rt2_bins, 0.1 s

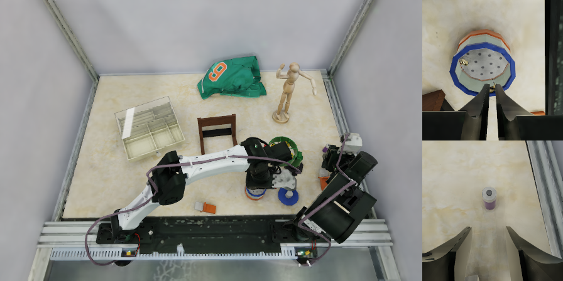R 273 -458 56, 89 -11 -44, -13 -99 -2, 39. L 145 -155 69, -10 -27 -96, -98 21 4, 7. Camera -165 -23 952, 50 2 -87, 0 -100 -3

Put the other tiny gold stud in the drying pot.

0 128 128 128 128 128 128 135 128 127 124 126 128 128 255
